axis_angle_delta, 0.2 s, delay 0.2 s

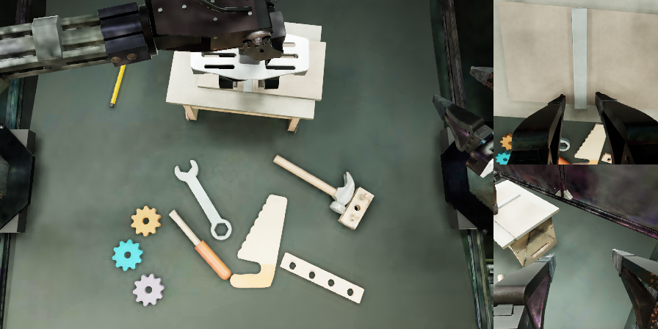R 89 -299 231, 76 54 -35, 58 -81 2, 60. L 131 -18 157, 13 1 -99, -2 -100 -2, 32. Camera -113 -10 711, 20 -1 -98, -1 -100 1

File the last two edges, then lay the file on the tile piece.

right position: 0.0 0.0 0.0; gripper: 6.0
left position: 0.2 0.2 2.9; rotation: -0.88 -0.41 -0.22 0.7; gripper: 3.4
